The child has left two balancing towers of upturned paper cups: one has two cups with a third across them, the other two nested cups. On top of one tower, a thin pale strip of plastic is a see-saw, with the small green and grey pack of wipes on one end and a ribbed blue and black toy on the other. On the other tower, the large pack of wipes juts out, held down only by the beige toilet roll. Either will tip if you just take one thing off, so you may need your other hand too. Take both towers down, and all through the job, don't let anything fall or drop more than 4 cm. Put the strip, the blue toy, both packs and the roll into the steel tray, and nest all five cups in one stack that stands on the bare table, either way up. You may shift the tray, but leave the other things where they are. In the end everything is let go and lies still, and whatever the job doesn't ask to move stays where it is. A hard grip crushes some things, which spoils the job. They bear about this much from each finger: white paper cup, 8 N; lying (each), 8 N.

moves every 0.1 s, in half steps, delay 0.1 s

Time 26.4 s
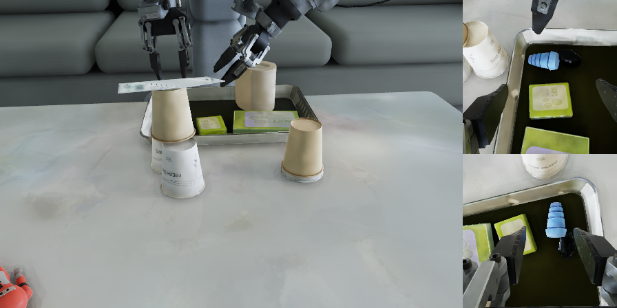C531 R472568428507597477401510511047e379476473 L498571434431571488481498598079e613481495

L500502502
L498502504
L500502502
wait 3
R497488490498488498500 L502492492500498502500
R495478480494478496500 L505482482
R488472471490470497500 L509476476
R491472472490464495500 L511474471500496502500
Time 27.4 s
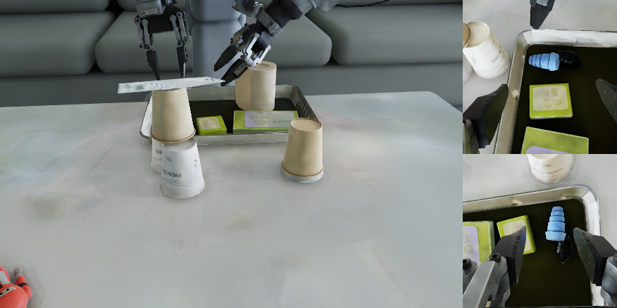C531 R472565426512596476401512500047e376472474 L499569434430571488480497598079e613481495

R486474471490464495500 L511472471
R485474471490464495500 L511474473
R486476471490464497508 L509474472498498502500
R484478467490464497508 L509474472
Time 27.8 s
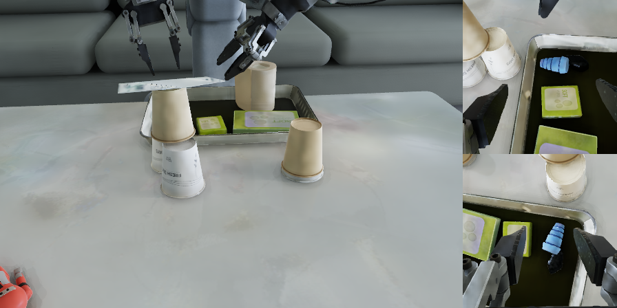C531 R472559421523594474405516472048e369463477 L501565429430570487478497598079e614479494

R482480465492464494506 L509474474498496502494
R478482463490466497500 L509472472498496502494
R478482463490466497500 L509474474498498502495
R480482467490464497500 L509474472
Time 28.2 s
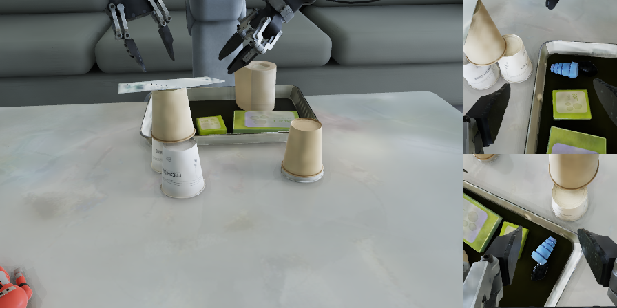C531 R471554416535591476418517446054e365455479 L502560424429569485477497597074e615478494

R476484461490464497500 L511474471500496502500
R478484463492466494500e495464486 L511474471
R476486461490466497500e499464482 L511476471
R474486459488466497500 L509476472498498502500
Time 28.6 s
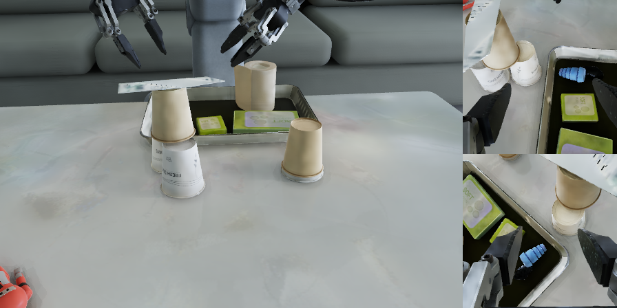C531 R469550411545587481436516425054e363450478 L503556420428568484475496597074e615477493

R478484459490466497500 L510476469e500500500
R478486459490466497500 L511478471498496502500
R482484457490464495500 L510476469
R478486459490464495500 L509478476
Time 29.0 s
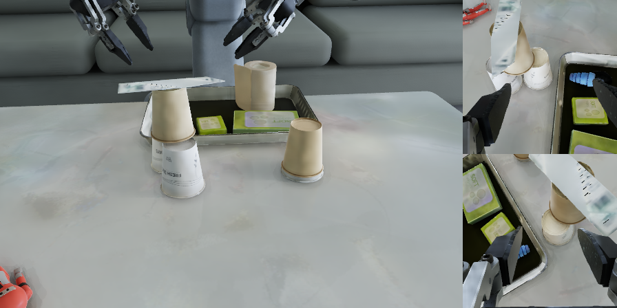C531 R466547406552584488459512409054e364446474 L505551415428567482474497597074e615476492

R478486457490466497500 L509476472500496502500
R478488457490466497500 L508476468
R482488457490464495500 L508478470
R480490457490466497500 L506478470500498502500
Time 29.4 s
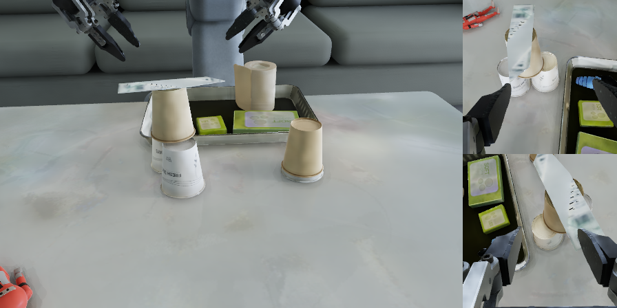C531 R464544401558582496483508402054e367445468 L506548411427566481472497596074e615476491

R484496469494482498500 L503484478
R489496473494484498500 L503488482
R491496478494480496500 L501488482500498502500
R491496472494480498500 L501486480
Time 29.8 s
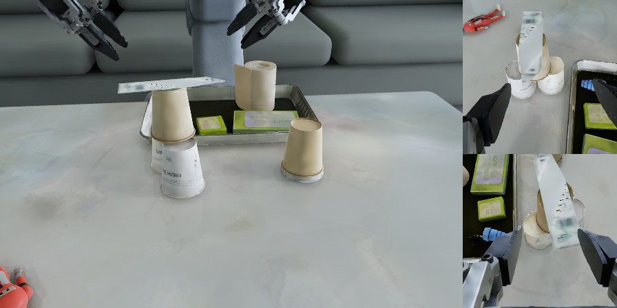C531 R462542396560580504504502400054e372446461 L506544406427565481472496596074e615476489

R489498479496488500500 L501490486
R497502482496490498500 L499492486
R501508486496488498500 L497496484498498500500
R503510484496486498500 L495496482
